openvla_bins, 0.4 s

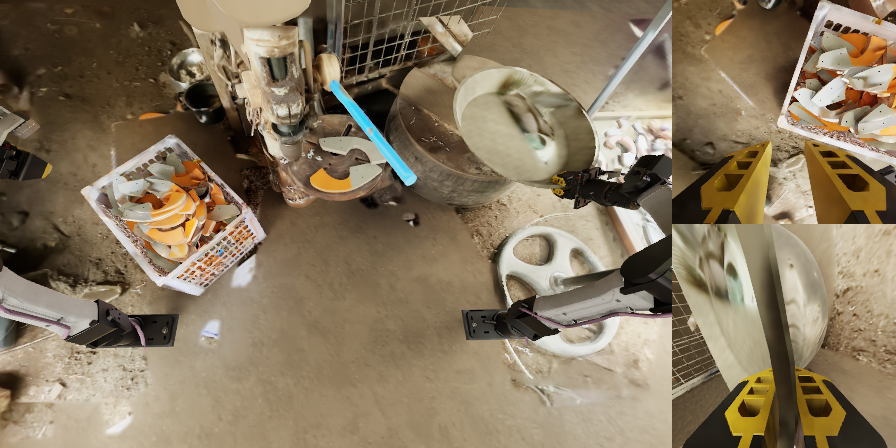R 642 -123 784, -32 -35 88, 20 88 42, 8. L -669 -133 601, 11 3 99, 91 41 -11, 33. Camera 927, 6 -35 -93

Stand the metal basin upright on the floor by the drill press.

128 127 128 129 127 128 0 128 128 128 128 128 128 91
